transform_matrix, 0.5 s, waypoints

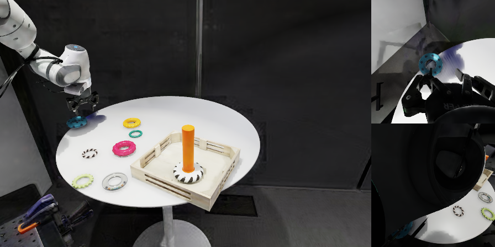R 499 580 68, 2 36 -93, 100 -6 0, 73. Camera 184 -484 528, 61 64 -48, 72 -69 -1
matrix: 0.058 0.998 0.024 0.499 0.933 -0.063 0.355 0.580 0.356 0.002 -0.934 0.068; gripper: 0.073

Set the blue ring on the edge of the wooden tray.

matrix: 0.056 0.998 0.016 0.501 0.939 -0.058 0.338 0.595 0.338 -0.003 -0.941 0.021; gripper: 0.072
